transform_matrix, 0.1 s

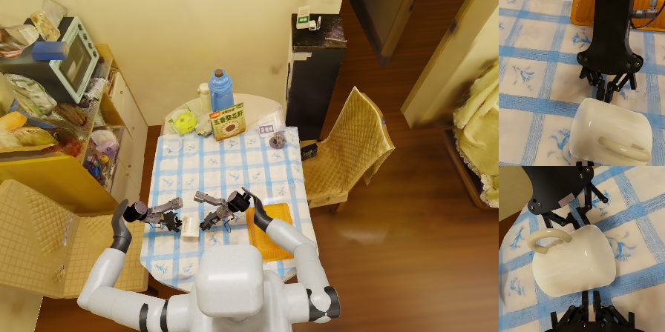R 410 169 68, -8 71 -69, 91 -23 -35, 6. L 426 276 74, 10 -51 -85, -98 -19 0, 7. Camera -94 -47 1373, 53 -2 -85, -7 -100 -3
right matrix: 0.407 0.909 -0.085 0.410 0.661 -0.230 0.714 0.169 0.630 -0.347 -0.695 0.068; gripper: 0.006
left matrix: 0.166 -0.981 0.096 0.426 -0.837 -0.192 -0.512 0.276 0.521 0.004 -0.854 0.074; gripper: 0.007

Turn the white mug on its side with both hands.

right matrix: 0.483 0.851 -0.206 0.407 0.654 -0.194 0.731 0.170 0.582 -0.488 -0.650 0.064; gripper: 0.008
left matrix: 0.252 -0.967 -0.044 0.420 -0.826 -0.191 -0.530 0.256 0.504 0.170 -0.847 0.065
